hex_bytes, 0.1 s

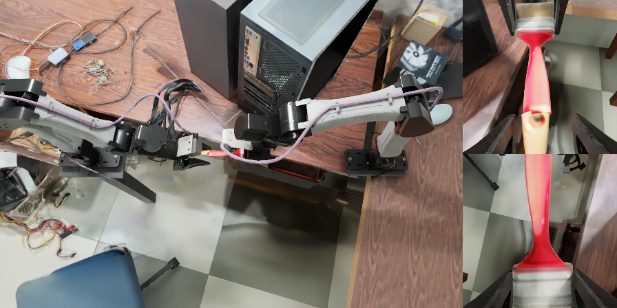R 34 826 269, -41 91 1, 2 0 100, 43. L -80 842 264, 90 43 -3, -3 -1 -100, 41. Camera 979, -1 95 30, 100 1 0

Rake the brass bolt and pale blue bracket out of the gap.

8008008008008008009577F47FB7FF8008008008D9
